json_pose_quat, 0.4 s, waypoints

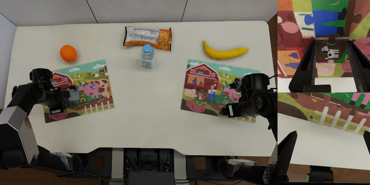R 222 -331 68, 0 1 -100, 11 -99 -1, 97. L 262 375 14, 1 0 -100, -98 -22 -1, 44. Camera 147 -2 849, 19 5 -98, 1 -100 -5
{"right": {"position": [0.222, -0.331, 0.068], "rotation": [0.005, -0.998, -0.057, -0.002], "gripper": 0.097}, "left": {"position": [0.262, 0.375, 0.014], "rotation": [0.003, -0.781, 0.624, -0.002], "gripper": 0.044}}

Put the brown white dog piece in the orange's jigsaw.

{"right": {"gripper": 0.098}, "left": {"position": [0.262, 0.375, 0.015], "gripper": 0.059}}
